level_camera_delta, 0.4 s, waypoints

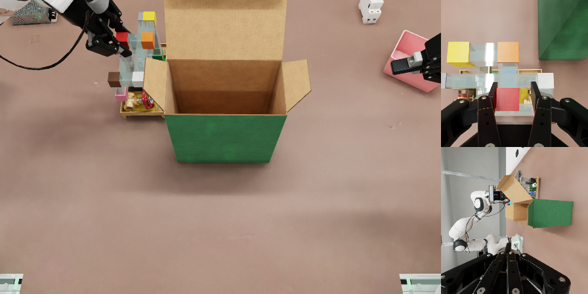R 271 435 318, -93 37 0, 37 93 -1, 0. L -198 624 510, 49 87 1, 1 0 -100, 44. Camera 834, 1 92 40, 100 -1 0

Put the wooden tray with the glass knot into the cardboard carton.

R500500500 L506504507500500499460
